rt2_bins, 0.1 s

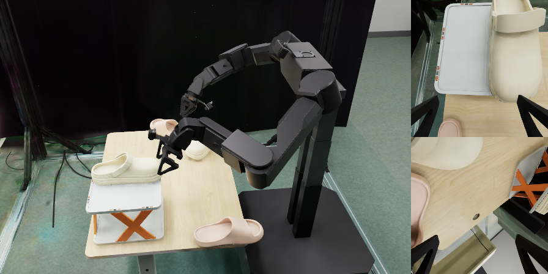R 460 -234 187, 50 49 -71, 11 79 61, 99. L 567 244 274, 60 7 -79, 5 -100 -6, 99. Camera 513 1324 1122, -8 -82 -56, -99 10 0

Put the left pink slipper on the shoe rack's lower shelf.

0 123 131 126 113 134 145 0 109 136 120 129 117 128 0
